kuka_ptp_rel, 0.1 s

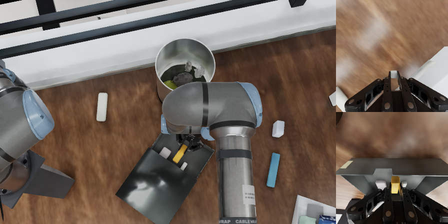R joints -61 -183 -81 -38 110 28, 389 -109 51, -60 5 -80, -9 -100 0, 26. L joints -19 -185 -112 27 90 -107, 240 561 76, 0 0 -100, 4 100 0, 21. Camera 121 -185 1597, 24 13 -96, 49 -87 0

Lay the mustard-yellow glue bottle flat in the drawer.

R: PTP_REL {A1 0.30, A2 -0.04, A3 -0.64, A4 0.76, A5 0.14, A6 0.26}
R: GRIP(0.4)
L: GRIP(0.0)
